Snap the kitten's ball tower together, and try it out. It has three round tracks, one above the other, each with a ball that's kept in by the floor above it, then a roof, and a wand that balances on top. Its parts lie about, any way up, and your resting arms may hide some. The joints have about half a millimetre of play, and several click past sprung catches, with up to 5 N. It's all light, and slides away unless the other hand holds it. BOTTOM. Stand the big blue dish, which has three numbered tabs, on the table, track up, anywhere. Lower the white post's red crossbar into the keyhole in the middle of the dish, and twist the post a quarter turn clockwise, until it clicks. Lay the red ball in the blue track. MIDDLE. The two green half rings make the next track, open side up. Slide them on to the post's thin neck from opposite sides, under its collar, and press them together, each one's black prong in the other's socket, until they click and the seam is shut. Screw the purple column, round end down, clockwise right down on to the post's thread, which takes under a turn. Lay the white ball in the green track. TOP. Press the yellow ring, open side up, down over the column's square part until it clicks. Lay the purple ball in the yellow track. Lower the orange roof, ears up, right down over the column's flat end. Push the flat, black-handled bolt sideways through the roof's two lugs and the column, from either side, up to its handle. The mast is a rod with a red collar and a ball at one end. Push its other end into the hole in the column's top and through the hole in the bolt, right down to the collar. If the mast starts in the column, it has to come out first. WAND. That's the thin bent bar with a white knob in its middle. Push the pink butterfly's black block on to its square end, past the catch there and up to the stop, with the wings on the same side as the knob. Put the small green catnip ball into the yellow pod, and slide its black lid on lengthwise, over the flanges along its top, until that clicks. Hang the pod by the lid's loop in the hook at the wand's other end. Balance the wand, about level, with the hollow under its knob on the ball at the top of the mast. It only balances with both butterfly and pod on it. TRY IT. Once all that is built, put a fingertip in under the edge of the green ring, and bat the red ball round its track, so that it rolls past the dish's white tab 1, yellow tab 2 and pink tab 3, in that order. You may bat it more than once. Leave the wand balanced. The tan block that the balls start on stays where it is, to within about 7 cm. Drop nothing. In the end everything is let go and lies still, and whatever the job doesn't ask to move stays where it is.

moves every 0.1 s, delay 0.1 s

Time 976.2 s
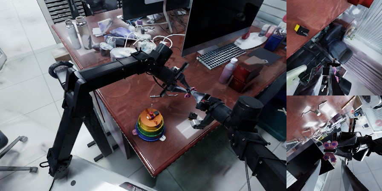C550 R550608347455520587424441475044 L546614358584549476555421528014

R501514500480502522493 L462488503508500501490
R498518508476503528493 L455487503512500502490
R495525515471505534495 L449492500516501505490
R493529518468506537500 L446496499518501507490
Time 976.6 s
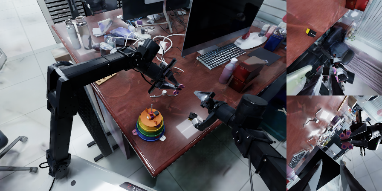C550 R550611350451527583445417494037 L530610360583554483556419518014

R491531521465508540500 L447499499518502508490
R490533523463509542500 L450500499518502509490
R488535525460511543500 L457502499517503510490
R487536526458512543500 L462502498516504511490
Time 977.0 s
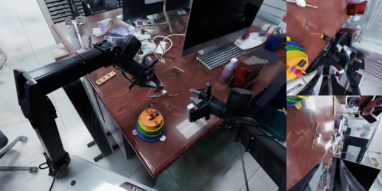C550 R548621360445534577492407535037 L511608360577564495564423498014

R486537526457513541500 L478503499510503508490
R485538526457514540500 L490503499504502504490
R484537525459514537500 L497503499
R483536523460514534500 L498502499
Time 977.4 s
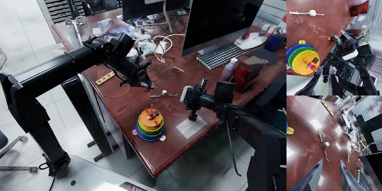C550 R543633373440541568539441570037 L506608360573568499568427489014

R483533522463513530500 L499502499
R482532521465513527500 L499502499
R480530520473510520500 L499502499
R478529519480507514500 L498501499
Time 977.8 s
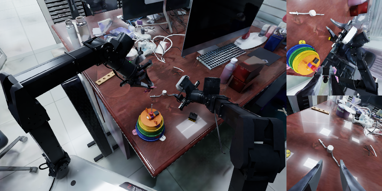C550 R538643384436546562563485576037 L506608359573569499568428489014

R486520510488504508500 L498502499
R494512502493502504500 L499501499
R500505498496501502500
R501505498497500501500
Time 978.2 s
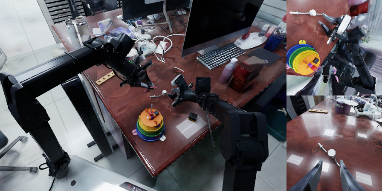C550 R534647387435547560566495575037 L506608359573569498568428489014

R500505497497500501500
R499506497497500500500
R499506497497500501500
R499506497497500501500
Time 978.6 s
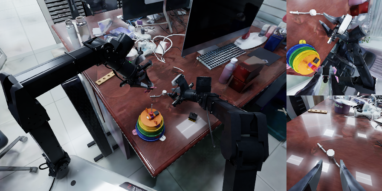C550 R534647387435546560566495575037 L506608359572569498568428490014

R499506497497500500500
R499506497497500500500
R499506497497500500500
R499506497497500501500
R499506497497500501500
R499505497
R499505497
R499505497
R499505497
R499505497
R499504498
R499503498
R499502499
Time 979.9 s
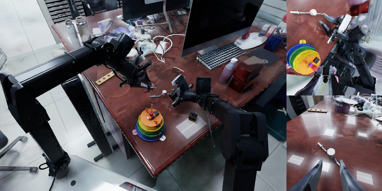C550 R534648387435547560566497575037 L506608359572569498569428490014

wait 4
R493504504
R489507509499499500500
R487508511
R491506510
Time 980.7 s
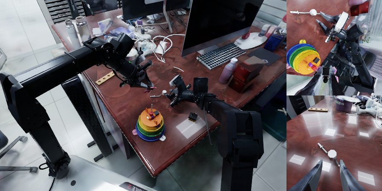C550 R531651389434548558565499576037 L506608359572569498569428490014

R495504509499501499500
R496503508
R496503506
R496503506
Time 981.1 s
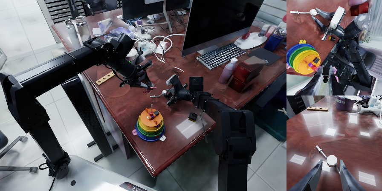C550 R528653391434549557565499576037 L506608359572569498569428490014

R496503506
R497502506
R499501505
R500499504
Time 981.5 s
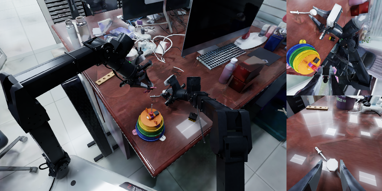C550 R526654392434549557565500576037 L506608359572569498569428490014

R502498503
R502498502
R501499502
R501499502
R501499502
R501499502
R501499502
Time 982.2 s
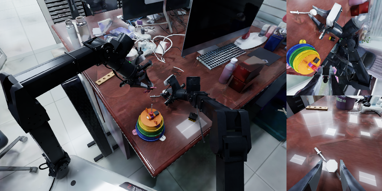C550 R527654393434549557565499576037 L506608359572569498569428490014

R501498501
hold
R501499501500500500463
R501499501500500500463
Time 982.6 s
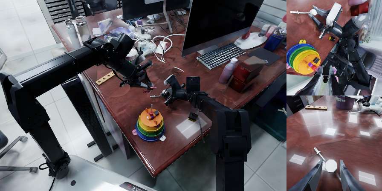C550 R527654393434549557566499576023 L506608359572569498569428490014

R501499500500500500477
R501500499500500500480
R501500500500500500480
R501500500500501500480
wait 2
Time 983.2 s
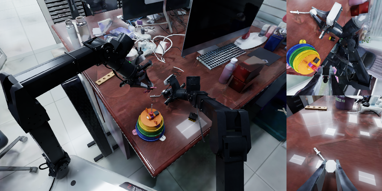C550 R527654393435549558566499575021 L506608359572569498569428490014

hold
hold
R507494493
R515489486
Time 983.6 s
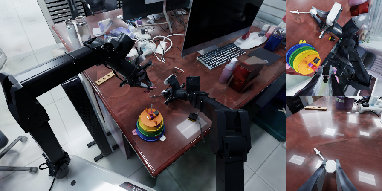C550 R527654392435549558566499575021 L506608359572569498569428490014

R520484483 L499502504489494498490
R521480484 L498503508479489497490
R510474488501501504490 L498505514469485495490
R499469492500504507490 L498507517464484495490
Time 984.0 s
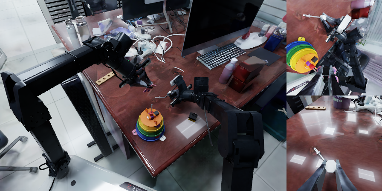C550 R535649387437550559569500573021 L505609362575566494566426512014

R491469494499510515490 L498507522458482495490
R490471495498515521490 L499507526453481495490
R491476496496518527490 L499509529449481495490
R492477496496519531490 L499510530446481495490
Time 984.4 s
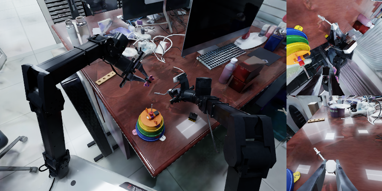C550 R532641383437539568577520560021 L504613374582555481553444564014

R493479497498517533490 L500510528446483496490
R494480498499514533490 L501509527447485496490
R496482499500511530490 L505511522451488496490
R497484499500508527490 L508513518454490497490
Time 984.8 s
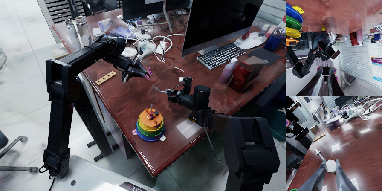C550 R529637381440518578573553543021 L503618386589536471533494594014

R498489501501504517490 L513515509466494497490
R500495501500502507490 L517516502477496497490
R501497501 L513509499488498497490
R501498501 L507501498494500497490
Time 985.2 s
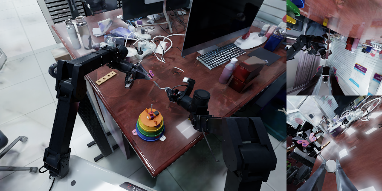C550 R529635381442510581566563540021 L508626389591526468526523594014

R500498501 L502494498497501497490
R500498501 L500495497498501498490
R500497501 L500495497
R500497501 L499496497498501498490
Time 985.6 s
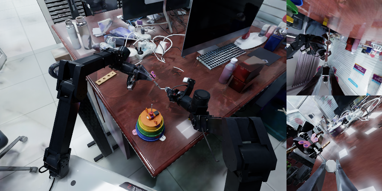C550 R529635381442510581566564540021 L509625389591525468526523594014

R500498501 L499496497
R500497501 L500496497
R500497501 L500496497
R500497501 L500496497
R500497501 L500496497
R501497501 L500496497
R500497501 L500496497
R500498501 L500497497
